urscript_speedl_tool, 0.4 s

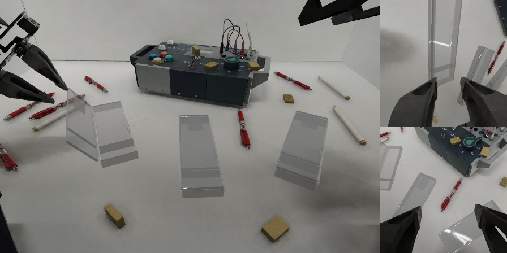R 173 57 317, -41 69 59, 87 9 49, 68. L -244 181 358, 55 80 22, 73 -59 34, 27. Camera 312, 0 59 81, 100 0 0

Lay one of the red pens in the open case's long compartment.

speedl(in_tool([0.000, 0.000, 0.000, 0.00, 0.00, 0.00]), a=5) # right
rq_move(0) # right
speedl(in_tool([-0.001, 0.004, -0.004, 0.00, 0.00, 0.00]), a=5) # left
rq_move(153) # left
